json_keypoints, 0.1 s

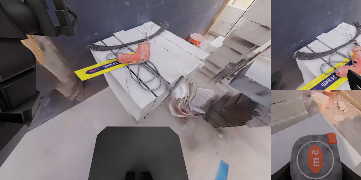R 203 -951 671, 10 -80 -59, -99 -13 0, 61. L 517 241 864, 95 -9 -31, -10 -100 -1, 99. Base. Camera 218 23 967, 50 0 -87, 0 -100 1
{"right": {"points": [190.5, -855.3, 742.7, 243.1, -946.0, 671.5, 162.4, -956.2, 671.4]}, "left": {"points": [403.3, 252.0, 901.2, 511.1, 182.1, 863.2, 522.6, 300.6, 864.6]}, "base": [0.0, 0.0, 0.000]}

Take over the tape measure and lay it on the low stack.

{"right": {"points": [184.6, -858.3, 746.6, 227.1, -951.3, 676.2, 163.6, -958.4, 676.2]}, "left": {"points": [402.5, 251.5, 901.1, 510.1, 180.9, 863.8, 522.0, 299.5, 863.9]}}
